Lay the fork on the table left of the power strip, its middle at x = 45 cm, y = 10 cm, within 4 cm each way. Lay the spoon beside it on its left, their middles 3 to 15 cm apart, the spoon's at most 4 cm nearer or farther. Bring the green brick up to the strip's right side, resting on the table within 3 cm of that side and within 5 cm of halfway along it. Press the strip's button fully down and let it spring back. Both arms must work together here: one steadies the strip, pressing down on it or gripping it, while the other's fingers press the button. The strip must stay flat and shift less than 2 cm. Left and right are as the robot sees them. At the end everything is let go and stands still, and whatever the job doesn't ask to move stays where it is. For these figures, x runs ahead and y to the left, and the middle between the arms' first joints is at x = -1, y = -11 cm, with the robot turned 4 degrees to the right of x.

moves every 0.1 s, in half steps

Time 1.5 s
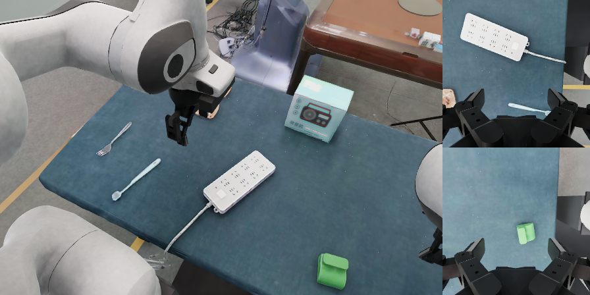C554 R590626294502600498455499411085e536541190 L482624354502600502454502411085e425541248

L485510509500490500500
L467520520500482500500
L439540540500470500492
L425552551498458501492
L413560559498452501488
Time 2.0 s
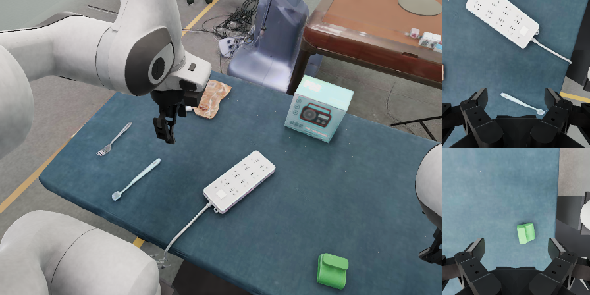C554 R590626294502600498455499411085e536541190 L468632362501600501480501402076e430539252

L411560560500452500494
L412558561500452500489
L409560561498450501493
L410560562499450503489
L410560562499450503493
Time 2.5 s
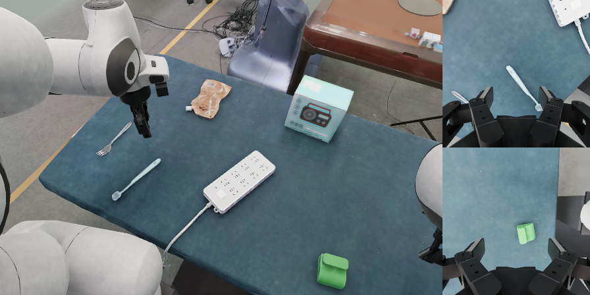C554 R590626294502600498455499411085e536541190 L444648377501600501527501404060e437534270

L411558560500450500489
L410558562500450500493
L410558562500450500489
L413560563498452501494
L413560563497452499489
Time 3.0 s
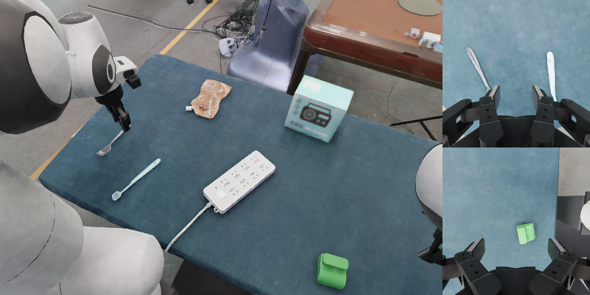C554 R590626294502600498455499411085e536541190 L422661391500600501565501424044e438534293

L410560562497450499494
L422550555500456500489
L436542548500464500494
L460528532500476500494
L471522523497484499500
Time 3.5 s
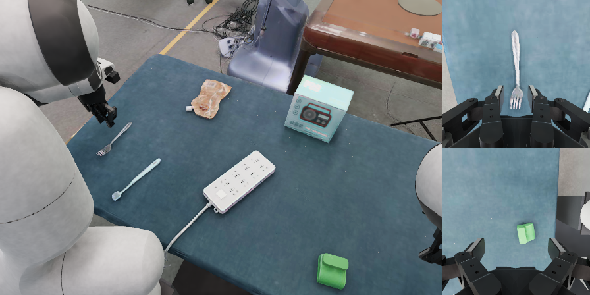C554 R590626294502600498455499411085e536541190 L403674404500600500589500454033e436541315

L487510510499492498500
L497502504
hold
hold
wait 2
L508526498500498500500
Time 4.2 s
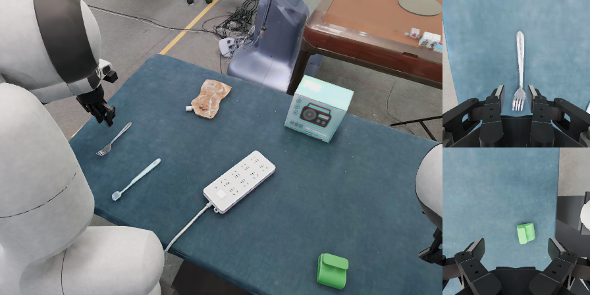C554 R590626294502600498455499411085e536541190 L402675405500600500590500456032e436543318

L512552497
L513580499501496502500
L512586501
L506562504
L502540504
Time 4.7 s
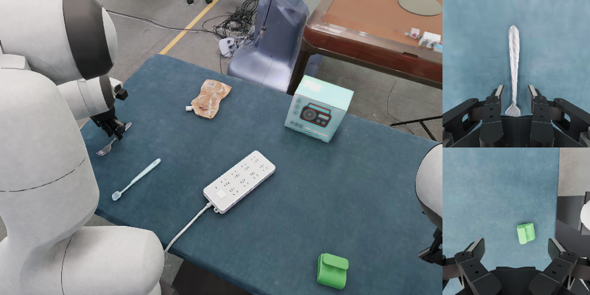C554 R590626294502600498455499411085e536541190 L405692404500600500591500457032e436548327

L497520504
L497516504
L500512504
L500506504
hold
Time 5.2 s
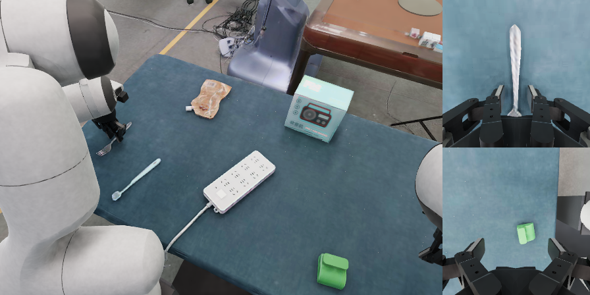C554 R590626294502600498455499411085e536541190 L405695404500600500591500457032e436550329

hold
hold
L500502500500498500468
L498504501500498500468
L498504501500500500471
L499502503500500500481
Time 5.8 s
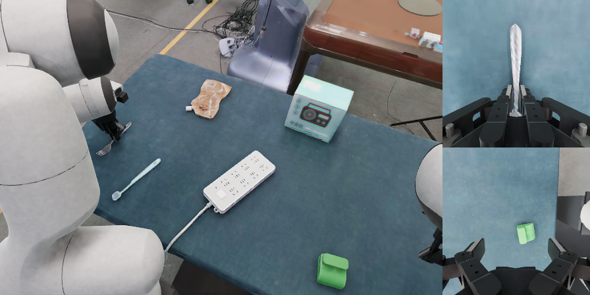C554 R590626294502600498455499411085e536541190 L404695404500600500591500458009e436550329

L501500502500500500490
L500500500500500500492
L500480500500500500492
L500458500500500500492
L501434497
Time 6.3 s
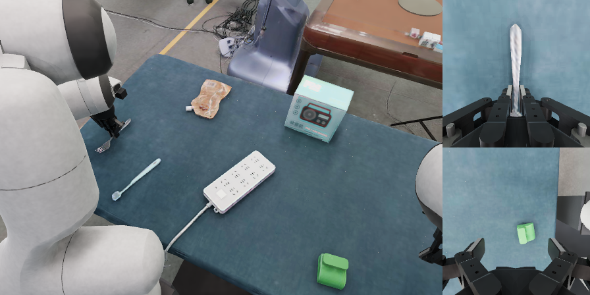C554 R590626294502600498455499411085e536541190 L405690405500600501591500458009e436548327

L500428496
L500460496
L500490496
L500508496
hold
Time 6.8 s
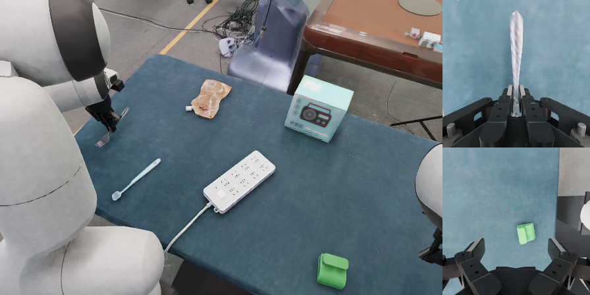C554 R590626294502600498455499411085e536541190 L405683404500600500591500458008e436544322

hold
hold
hold
hold
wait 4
L521500492
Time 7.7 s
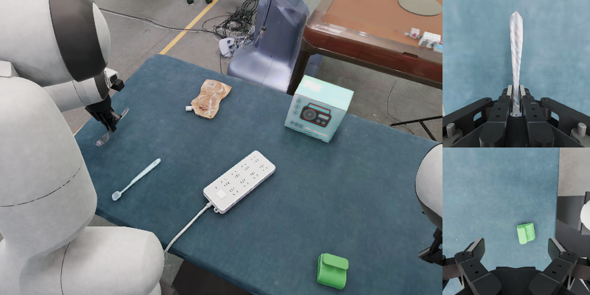C554 R590626294502600498455499411085e536541190 L405683404500600500591500458008e437544321

L544500486500502500492
L585500473500506500492
L606500468500506500492
L619500462500506500492
L619500462503508501492
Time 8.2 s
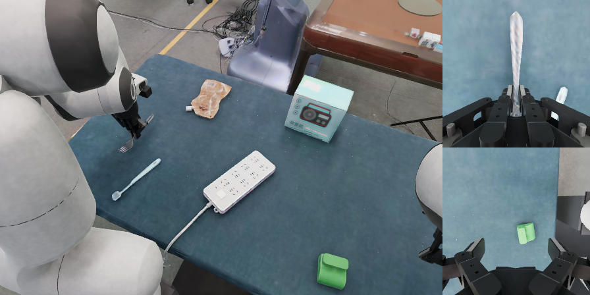C554 R590626294502600498455499411085e536541190 L430683396500600499588500453008e442540314

L619500462503508501492
L623500460500506500492
L623500462500506500492
L620498463500508500492
L621500461502508499492
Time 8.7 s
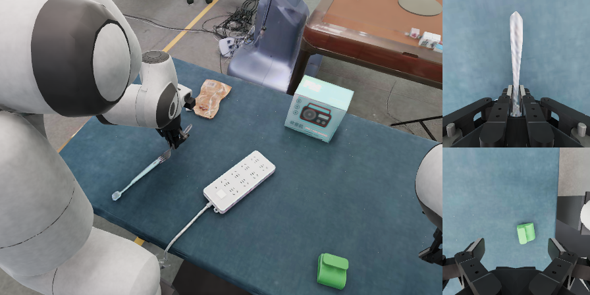C554 R590626294502600498455499411085e536541190 L462683386500600500584500446008e449538307

L621500461500506500492
L616508465500506500492
L611516468500508500492
L571536482
L540552492
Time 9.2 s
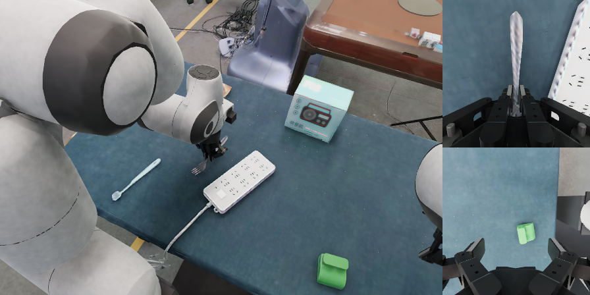C554 R590626294502600498455499411085e536541190 L488687377500600499581500442008e456539307

L508548503
L506534504
L505516502
L505514502
L504510503500500500524
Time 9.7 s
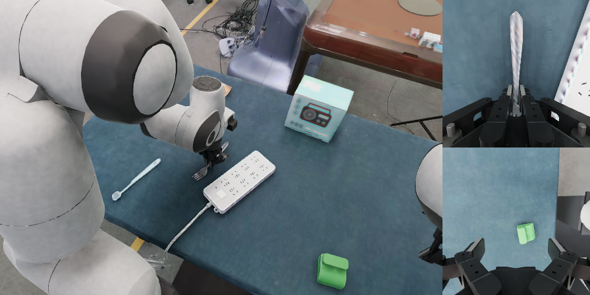C554 R590626294502600498455499411085e536541190 L489694377500600500581500442008e459542313

L504508503500500500524
L504504503502500499523
L501502502502500499515
L500502500500500500506
hold
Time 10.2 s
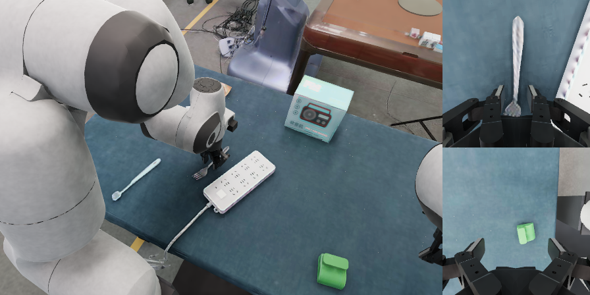C554 R590626294502600498455499411085e536541190 L489694377500600500581500442032e459542313

hold
hold
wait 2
R494516501 L501480502
R487532500500498500500 L501460502
R477554502501494502500 L482434495
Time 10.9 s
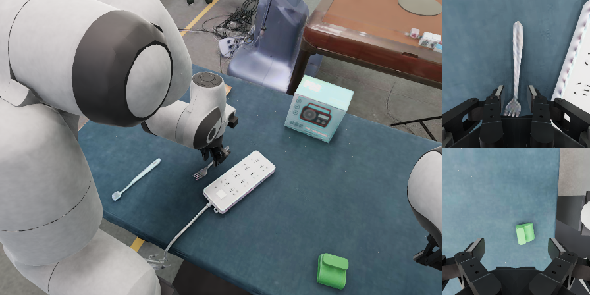C554 R588630294502600497456499410085e536541190 L489689378500600500581500442032e457540310

R472564502503494501500 L465428488
R470574503503494501500 L425450476
R467582500502494499500 L398474471
R461588503501492502500 L377490465
R462590504501492502500 L380486466
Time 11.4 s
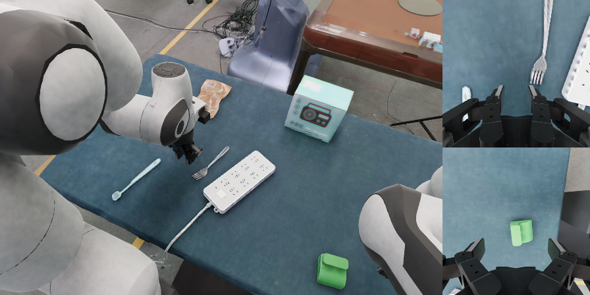C554 R580651294501600498462499407085e539539193 L466680371500600499582500442032e445534294

R462588504501494502500 L384482466502498499500
R464588504503494501500 L382484465
R466580503503494501500 L380486466
R468576502503494501500 L382484465
R473562504500494500500 L398486471
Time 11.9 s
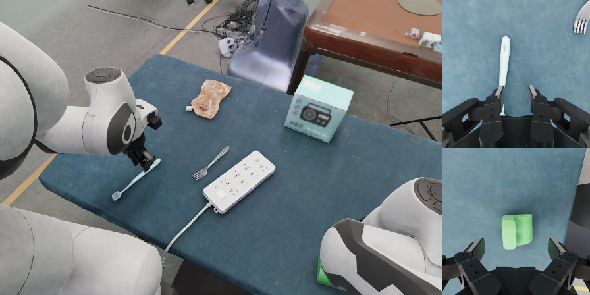C554 R571672294500600499468499405085e546534207 L436676363500600500582500443032e436533280

R476554505 L415488474
R484538503501498502500 L443494483
R487530501 L461494487
R494514501 L484496494
R496504502 L496498497
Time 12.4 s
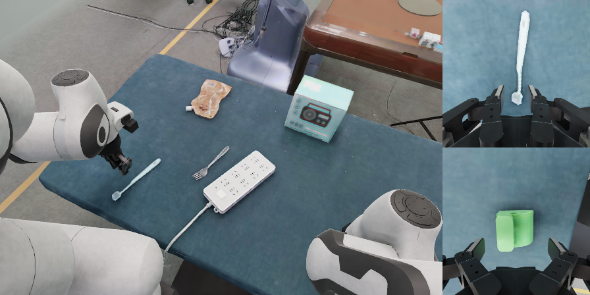C554 R568679294500600499470499405085e549533219 L424674359500600500582500443032e434533275

hold
hold
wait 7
R504518498500498500500 L498520496
R507536497500496500500 L498538492
R508552498 L499568487
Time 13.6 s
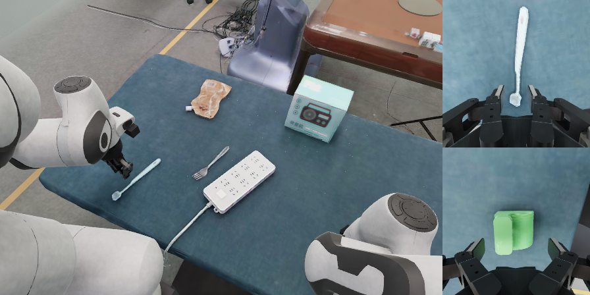C554 R568684293499600499471499404085e551533224 L424679358500600500582500443032e434533279

R507552501 L499578487
R504542503 L498570492
R504536503 L499554498
R504528503 L499532503
R504524503 L499526503
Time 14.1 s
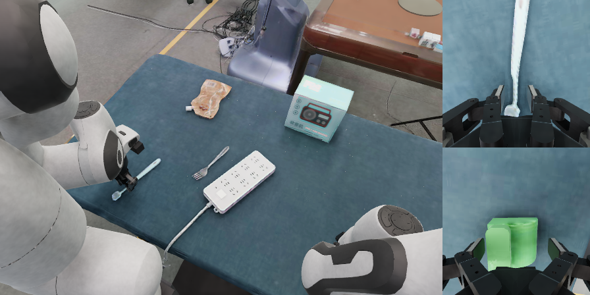C554 R569693293499600499471499404085e556534239 L424693356500600500582500443032e437535299

R502516504 L499518503
R501512502 L499514503
R501506502 L499506503
R501504502
hold
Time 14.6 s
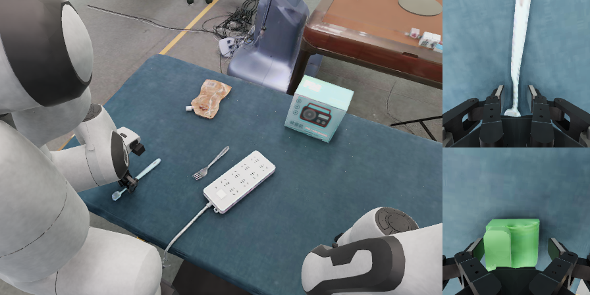C554 R568695293500600499471499404085e557535242 L424695356500600500582500443032e439536303

hold
hold
hold
hold
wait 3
R500502500500498500460 L500502500500502500468
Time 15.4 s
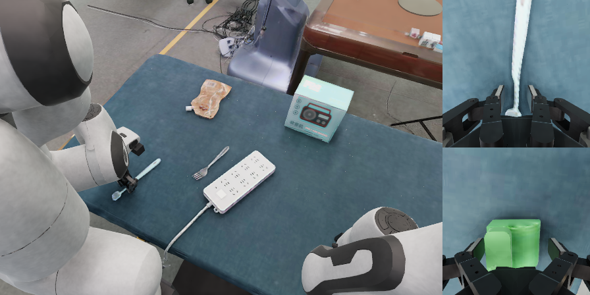C554 R569695294500600500472499404083e558535243 L424695356500600500582500443031e439536304

R500502500500498500460 L500504500500502500468
R500502500500500500460 L500502500500500500471
R503500501500500500460 L501500502500500500481
R501500502500500500460 L503500501500500500490
R500500500500500500460 L502500499500500500492
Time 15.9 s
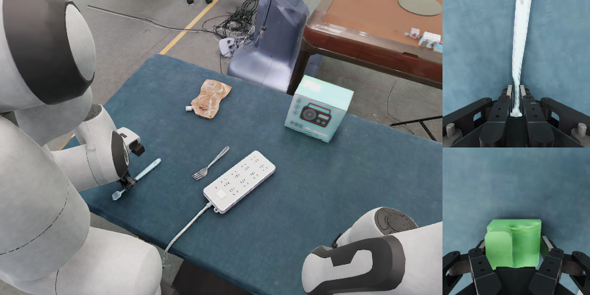C554 R569695294500600500472500404063e557535242 L424696356500600500581500442008e439536303

R500480500500500500460 L502480499500500500492
R500458500500500500460 L502458499500500500492
R501434497 L502434499
R497428495 L501426497
R496458495 L501458497
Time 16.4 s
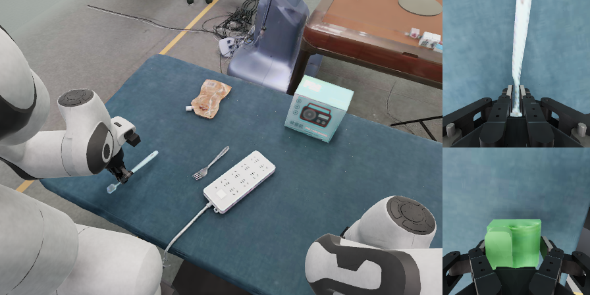C554 R569683294500600500472500404063e551533226 L423683356500600500581500442008e433533286

R496488497 L505488497
R498508496 L505508497
L504504500
L504498503
L503498501
L503498501
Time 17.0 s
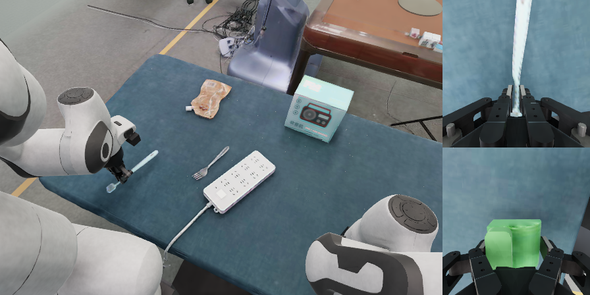C554 R569683294500600500472500404063e551533224 L423683356500600499581500442008e433533284

L504498500
L504498500
L504498500
L504498500
L504498500
hold
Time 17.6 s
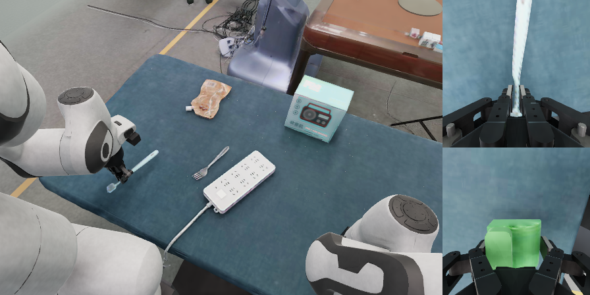C554 R569683294500600500472500404063e551533224 L424683356500600500581500442008e433533284

hold
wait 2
R485500520500506500490 L519500511
R468500540500512500490 L536500521
R438502576500522500490 L566502537
R423504594500530500490 L579504545
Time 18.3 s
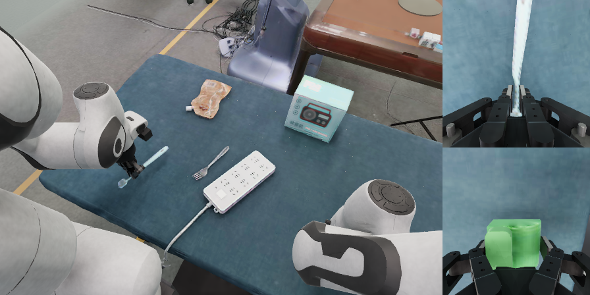C554 R560683304500600500460500408063e551533231 L434683361500600500581500442008e435533287

R414502609500532500490 L592504554
R414502609497532499490 L594502555
R416502608497534499490 L594506555
R414504609497534499490 L594510555
R416508604499532498490 L580520548
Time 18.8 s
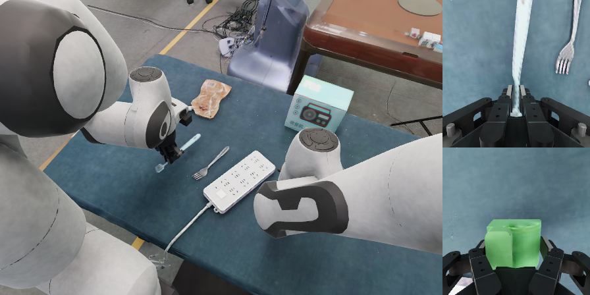C554 R540683329499600500436500423063e553537250 L457683373500600500581500442008e444535299

R420510602499532498490 L565528540
R446532572500522500490 L536536525
R470554545500510500490 L522542518
R495556513 L506538508
R497540508 L503530505
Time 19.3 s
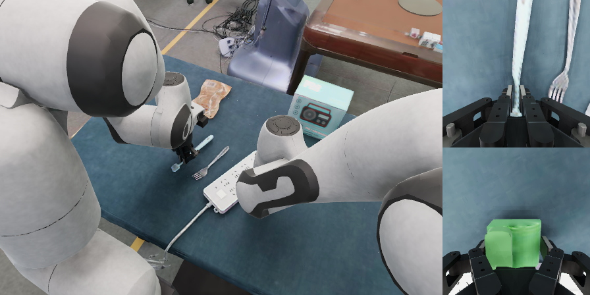C554 R527692344500600499425499434063e553547268 L467693379500600499581500442008e454540311

R498518505 L499518503
R498514505 L497514504
R498514505500500500522 L497510504502500499524
R497510504500500500522 L497506504502500499524
R499504503500500500522 L497504504500500500523
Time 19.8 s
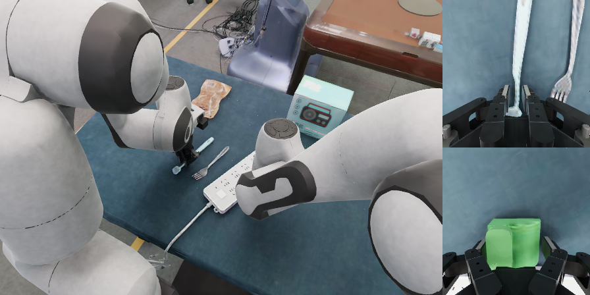C554 R527695345500600499425499434073e552548270 L467695379500600500582500442023e455541313

R501502502500502500516 L496504502500500500514
R501502502500502500507 L497504504500502500505
L496504502
L496504502
L498502501
L499502503
L498502501
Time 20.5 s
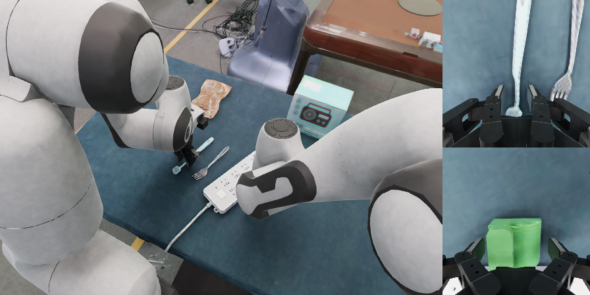C554 R527695345500600499424499435085e552548270 L467695379501600500581499442032e454541313

L496502502
L496502502
L496504502
L496504502
L496502502
R500482500 L498480501
R500464500 L498458501
R495446498 L513436499497500499500
R489442496 L528432493495502498500
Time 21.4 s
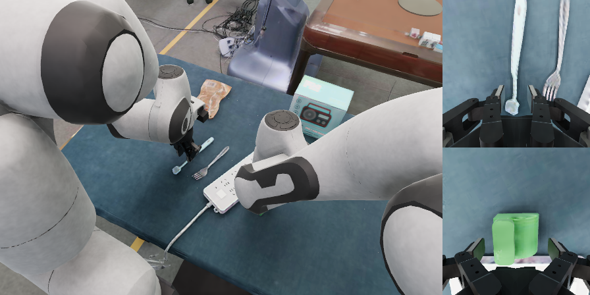C554 R527689346500600500424500435085e552546266 L468687379501600500581499442032e451538307

R479448497501498502490 L569462487486508493491
R472450498503498501490 L601490484479514488491
R447468501505500502466 L623508484473516484485
R426482502506500504473 L625508489474514483492
R416498504507500506460 L623502489474514483487
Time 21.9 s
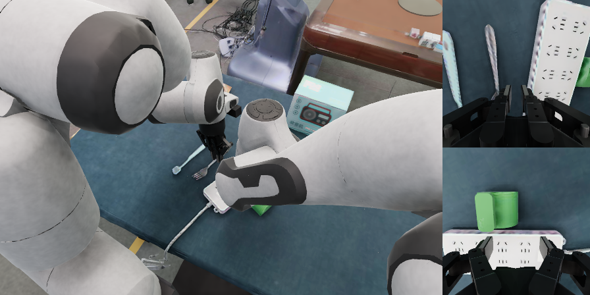C554 R513678346498600504425501434059e549542260 L498682374512597478572476434014e458540309

R426500508506502504462 L622504487474514483493
R440500508505500502460 L605506488477512484489
R442500508505500502463 L590506493481510487494
R458500504504500503464 L557504495487506491494
R469502504503500501473 L543504497491504495500
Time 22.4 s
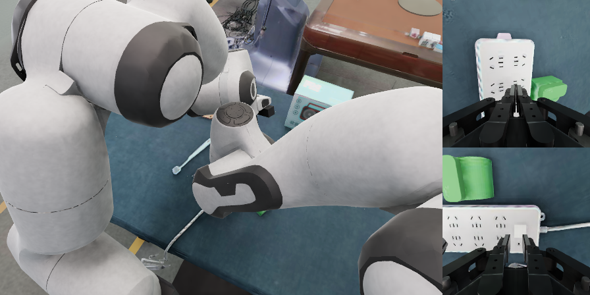C554 R498678348495600508425502434014e545544263 L522682370520590461562457434002e466546317

R486500504502500499482 L515504504
R495500503502500499491 L502502504
L495504504
L495504503
L496504502
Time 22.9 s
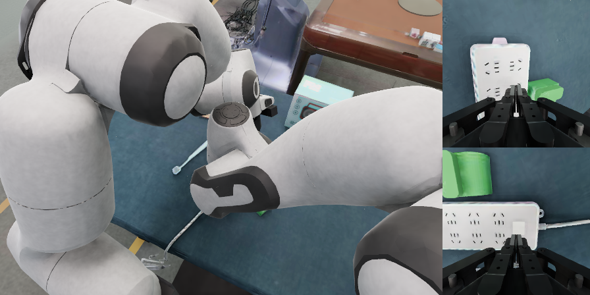C554 R497678348496599509425503434002e544545264 L523682370520589459561456434001e467547318

L496504502
L496504502
L497502504
L497502504
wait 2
R499514498 L500516500
R499528498 L500530500
R497536499 L502532499
R498534501 L504522500
R499524503 L504506500
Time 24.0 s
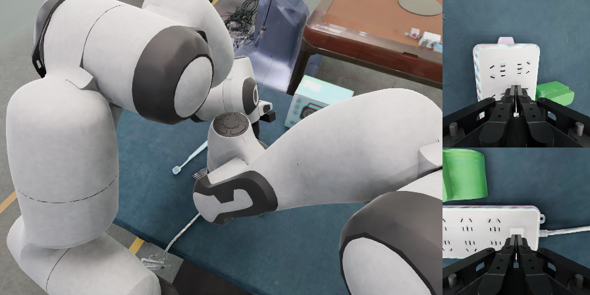C554 R497684347495599509425502434002e544547267 L523688370520589460561457434001e468549321

R498522501 L503504501
R499518503 L502504499
R499514503 L502506499
R499508503 L502504499
R499506503 L503506501
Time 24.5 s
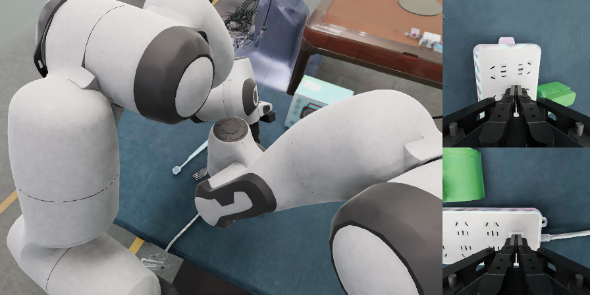C554 R497688347496599509425503434002e543548269 L523689370520589460561457434001e469549321

R498506501 L503508501
R496508502 L503508501
R498508501 L503508501
R498508501 L503508501
R498508501 L503508501
R498510501 L503508501
R498510501 L503508501
R496510502 L503508501
R498510501 L503508501
R499510503 L503508501
R498510501 L503508501
R496510502 L503508501
R498510501 L503508501
R498510501 L503508501
R498510501 L503508501
R498510501 L503508501
R498510501 L503508501
R498510501 L503508501
R498510501 L503508501
R499484503 L503508501
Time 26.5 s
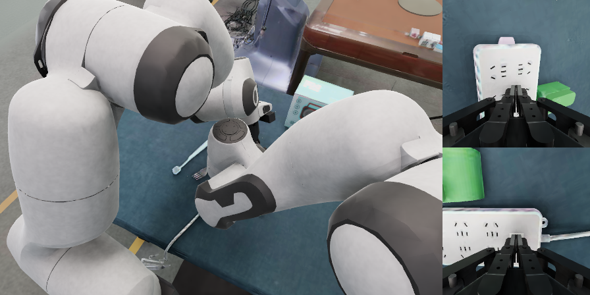C554 R497689347496599509425503434002e543548268 L523689370520589459561456434001e468549321

R499458503 L503508501
R519410498496500500523 L502486499
R540382492492500497523 L500464500
R562392491489500494540 L471428505510500502520
R568418490486500493540 L440408508520502506520
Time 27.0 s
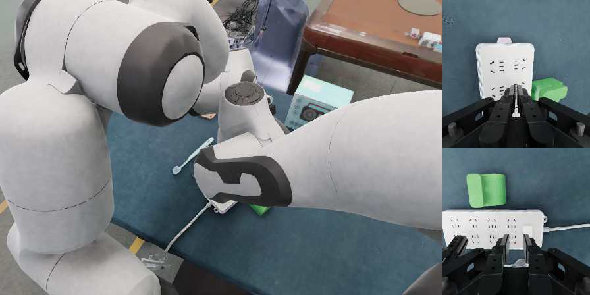C554 R505667347498600506424502435021e546539254 L522682371520590462561458433004e466546318

R551456491488500497540 L403418510528500509540
R537466498493500499540 L392436511533500509540
R514486496497498499540 L400456514530500508540
R503496496497498499538 L414458510526500508540
R499502498498500501530 L443470507519500507540
